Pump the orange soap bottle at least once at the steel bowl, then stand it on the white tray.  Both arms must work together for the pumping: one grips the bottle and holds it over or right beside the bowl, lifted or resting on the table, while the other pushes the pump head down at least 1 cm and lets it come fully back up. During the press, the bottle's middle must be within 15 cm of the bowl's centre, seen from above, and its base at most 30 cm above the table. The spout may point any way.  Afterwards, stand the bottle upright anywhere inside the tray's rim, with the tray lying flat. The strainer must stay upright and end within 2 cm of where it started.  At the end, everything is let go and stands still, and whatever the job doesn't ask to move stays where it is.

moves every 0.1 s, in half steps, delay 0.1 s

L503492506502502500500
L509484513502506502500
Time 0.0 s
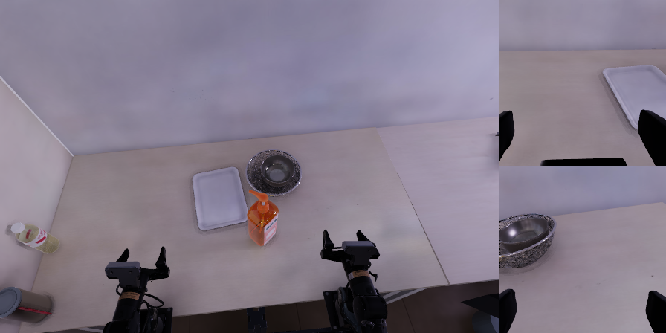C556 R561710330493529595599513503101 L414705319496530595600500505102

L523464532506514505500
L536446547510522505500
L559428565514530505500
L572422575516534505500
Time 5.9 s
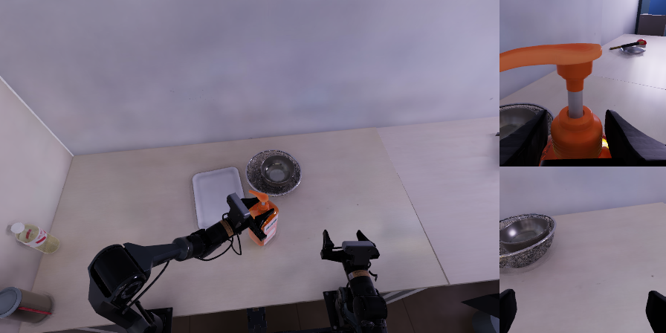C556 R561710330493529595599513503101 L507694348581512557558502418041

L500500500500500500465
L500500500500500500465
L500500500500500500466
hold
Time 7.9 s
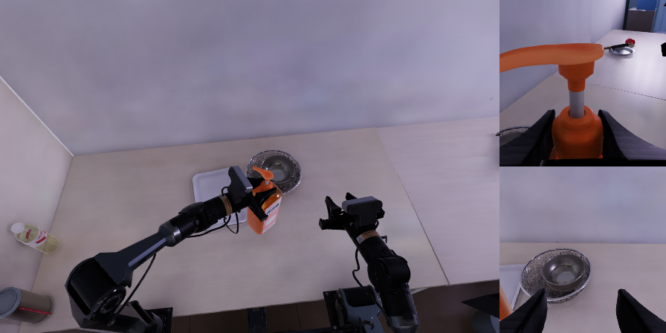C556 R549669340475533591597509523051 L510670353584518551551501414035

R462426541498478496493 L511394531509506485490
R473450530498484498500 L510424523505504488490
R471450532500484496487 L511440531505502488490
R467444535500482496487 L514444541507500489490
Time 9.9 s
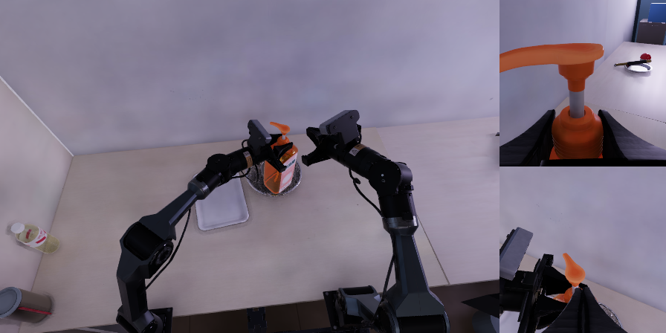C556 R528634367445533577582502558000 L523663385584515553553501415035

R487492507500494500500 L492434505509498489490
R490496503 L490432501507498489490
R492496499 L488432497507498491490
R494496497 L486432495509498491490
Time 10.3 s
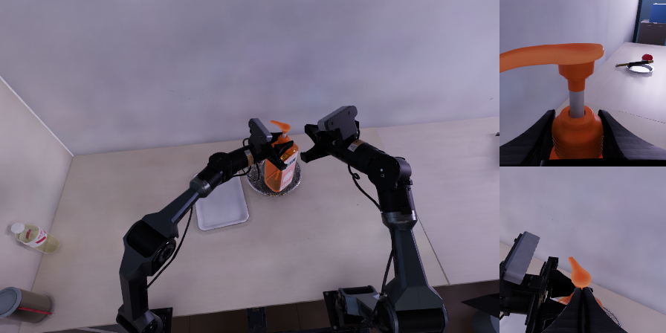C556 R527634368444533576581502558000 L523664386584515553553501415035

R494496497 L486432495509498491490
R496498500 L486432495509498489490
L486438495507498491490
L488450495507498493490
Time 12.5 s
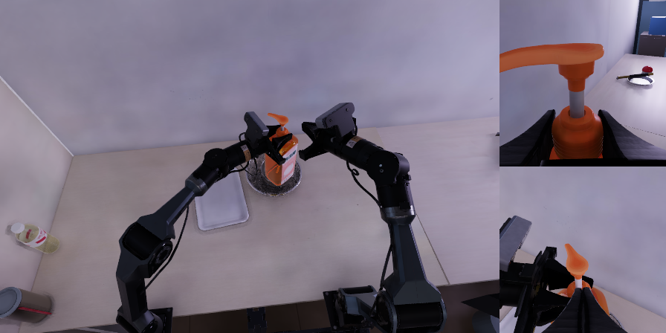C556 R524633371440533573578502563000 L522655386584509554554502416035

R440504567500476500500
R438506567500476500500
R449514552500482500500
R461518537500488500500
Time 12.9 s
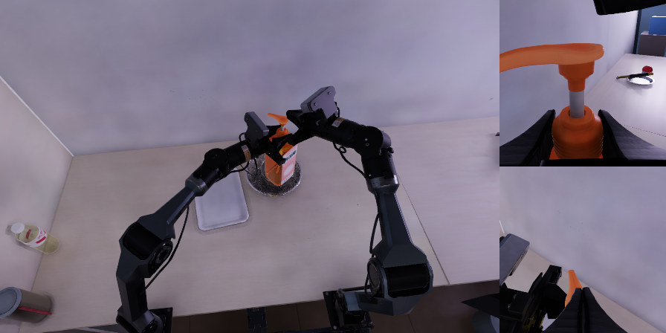C556 R515635383432533565569502572000 L522655386584509554554502416035

R476524518500494500500
R487522509
R496522504
R500528502
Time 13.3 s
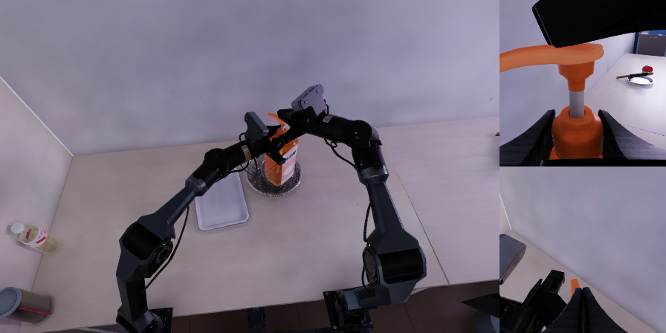C556 R512639385430534562567502574000 L522655386584509554554502416035

R502528500
R500530496 L498496498
R500528496 L498490498
R501528494 L498488498
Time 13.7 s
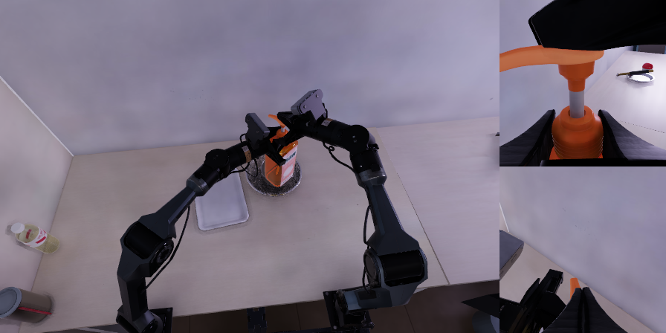C556 R512641386430532564568501574000 L522657386584511554554502416035

R499524494 L498486498
R499522494 L498486498
R499522494 L498486498
R499522494 L498488498
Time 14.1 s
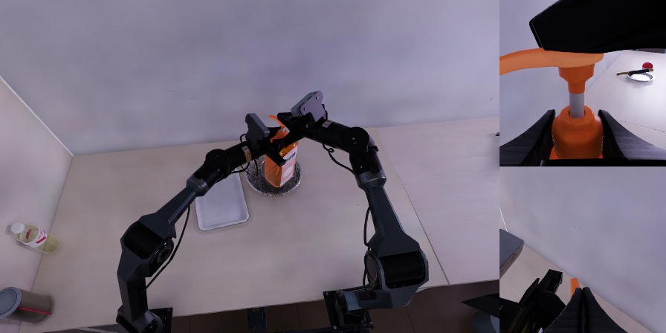C556 R512642386430531564568501574000 L522657386584511554554502416035

R499522494 L498488498
R498518496 L498488498
R500512498 L498490498
R500508498 L498490498
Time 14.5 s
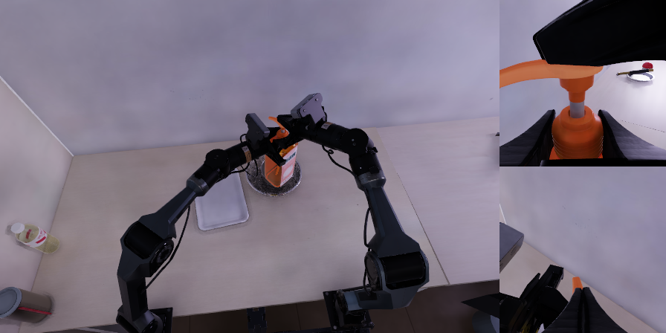C556 R512644385430532564568502574000 L522657386584511554554502416035

R500506498 L498490498
R500504498 L498492498
L498492498
L500496500
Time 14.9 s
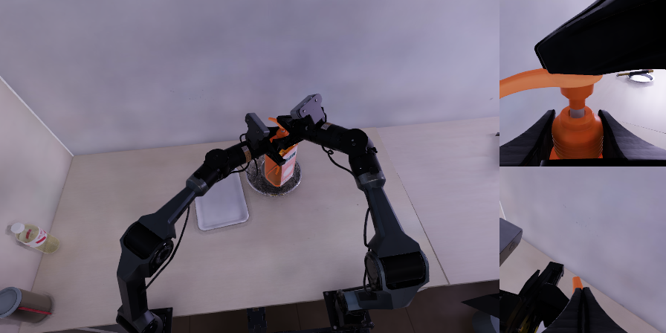C556 R512644385430532563567502574000 L522656386584510554554502416035

hold
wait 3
R500488500
R500476500
R500448500
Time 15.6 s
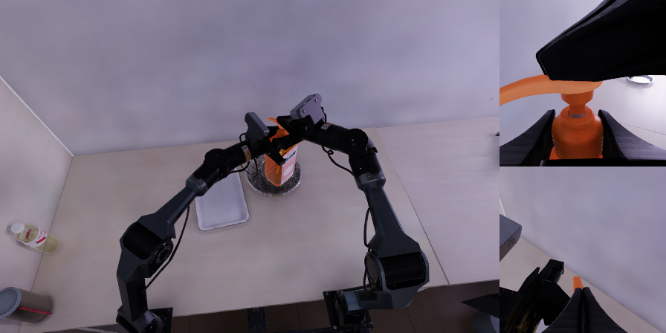C556 R512643384430534563567501574000 L522655386584509554554502416035

R502426502 L500504500
R513428491502506504500 L500508500
R526438478502512504500 L500512502
R543452464504518504514 L502516502
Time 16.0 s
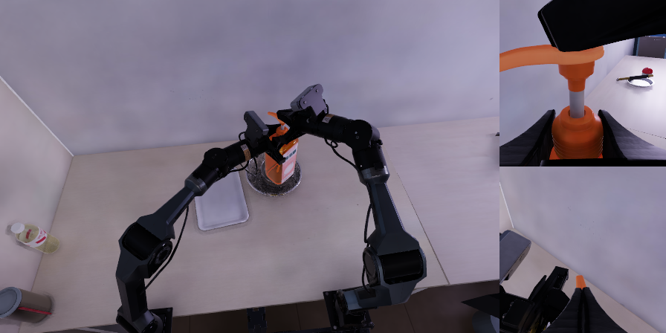C556 R512637383430537562567502574000 L522653385584508554554502416035

R553452448508522505510 L502520504
R553456444509522507540 L496520504498498504490
R549464450507520507536 L488520505498496504490
R546468460507520507540 L463520505498488504490
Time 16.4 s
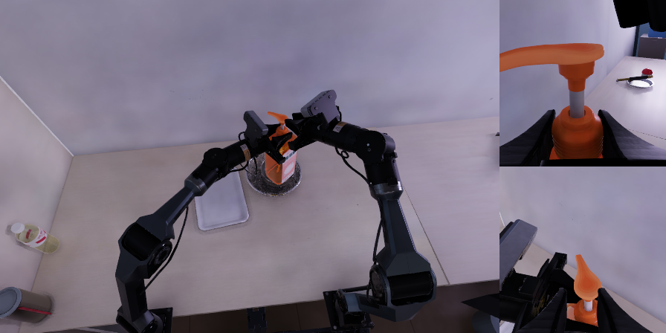C556 R519634375436537567573501569033 L522654385584508554554501416035

R543468464507520507540 L437516507498482502490
R535468471507516507540 L415512509500476502490
R526470480509512507530 L402510514500472502490
R517472487507508507515 L406510516502474504490
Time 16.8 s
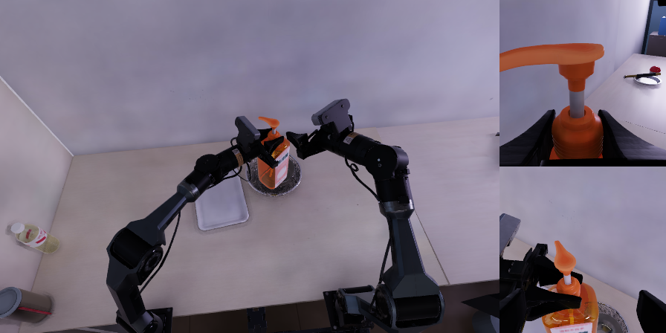C556 R525633368441537572578501563097 L511656385578510562562500422035

R512474495507506507505 L409512512500476504490
R508472499507506507500 L411514508500476504490
R506472499508504505500 L415514503500478502490
R504472498507504507500 L413516504500478502490
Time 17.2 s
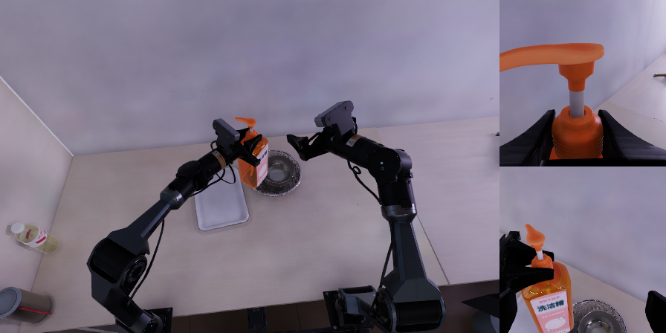C556 R526633368442537573579502562101 L495657387568511573573501432035

R504472498510504505500 L411516504500478502490
R504474498508504505500 L417516505500480502490
R504476500508502505500 L421526503502482502490
R502484502506502505500 L426538502502482502490
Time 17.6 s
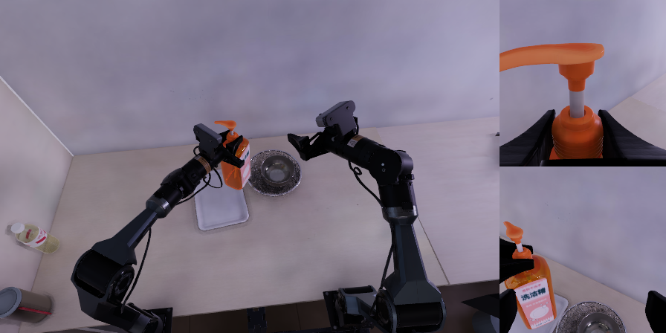C556 R526632368443536574579501561101 L482659387558513580581501441035

R500488500 L440536501502488502490
R498492500 L454548500504490502490
L462554501506494499490
L468552499508496499490
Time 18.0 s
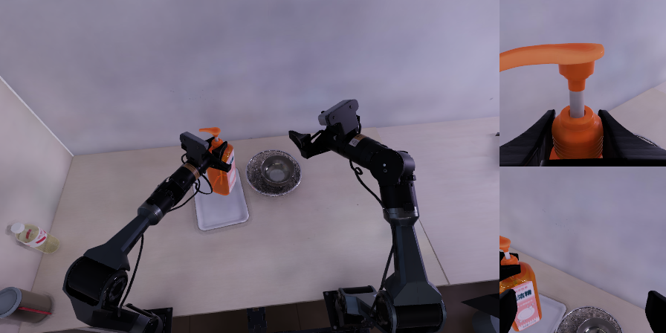C556 R527630368443533575580501560101 L471667388549517585586501450035

L470560499508496499490
L474566502508496499490
L480560502508498499490
L486562505508498499490
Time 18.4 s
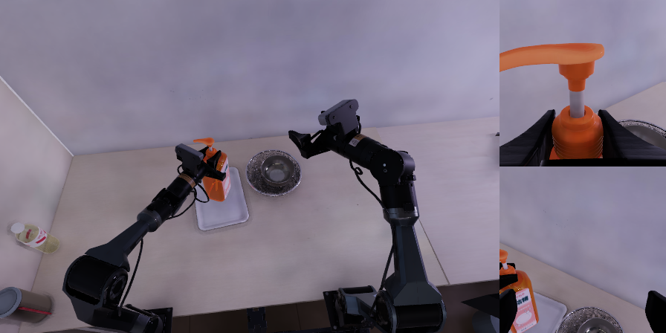C556 R526630368443533575580502560101 L465679387545516588589501454035

L492556503506500499490
L494548503508500499490
L498530504508502499490
L500524502508502499490
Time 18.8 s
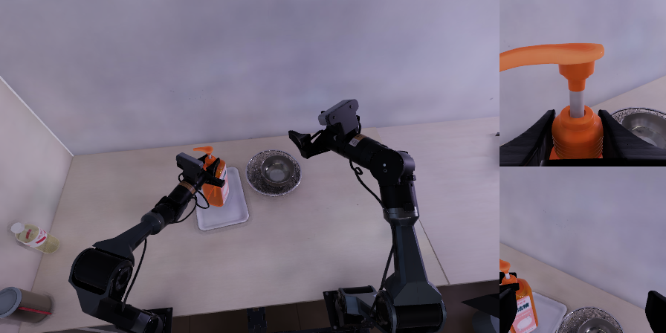C556 R526630368443533575580502560101 L463687387544517588589501455035

L502522502508502499490
L502522502508502499490
L502524502506502499490
L502518500506504499490
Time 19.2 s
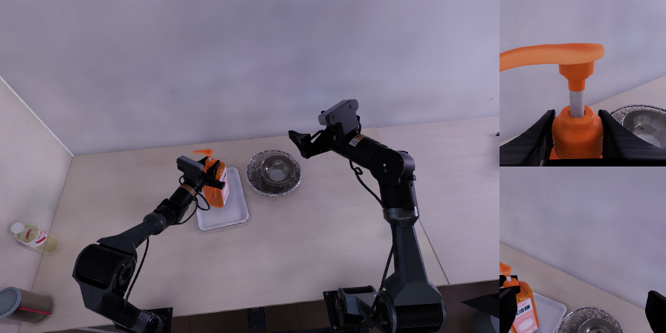C556 R526630368443533575580502560101 L463689387544516588590501455035

L502516500506504499490
L502516500506504499490
L504516500508504501490
L502516498506504501490
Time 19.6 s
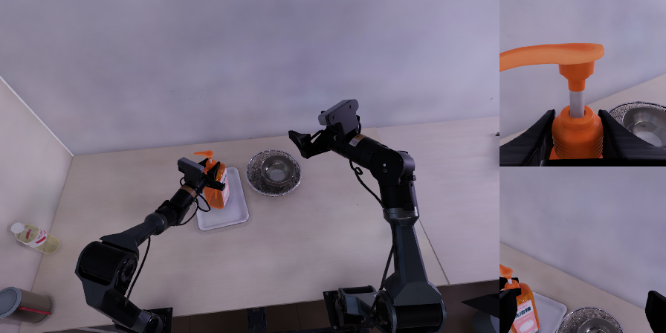C556 R526630368443533575580502560101 L463692387544516588589501455035

L502514498506504501490
L502510498506502499490
L502508500508502499490
L502506500508502499490
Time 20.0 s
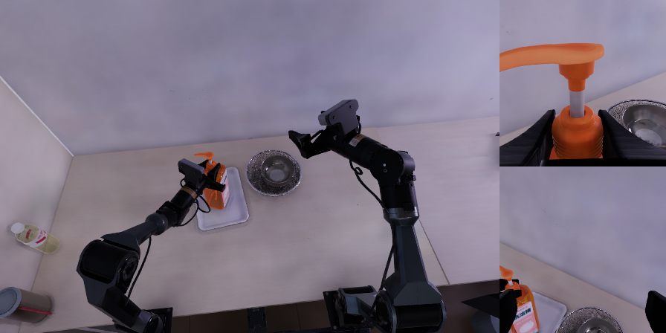C556 R526630368443533575580502560101 L463693387544516588590501455035

L502504500506504499490
L502504498506504501490
L502504498506504501490
L504502498506504501490
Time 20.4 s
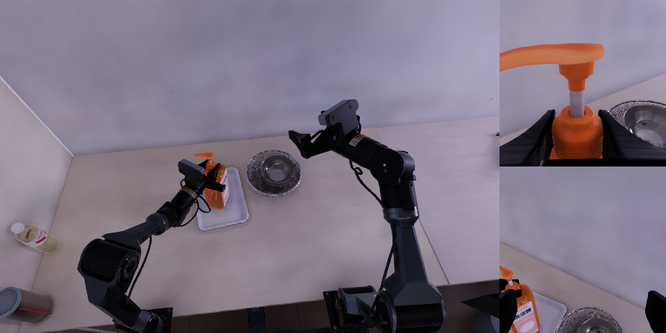C556 R526630368443533575580502560101 L463693387544515588589501455035

hold
hold
hold
hold
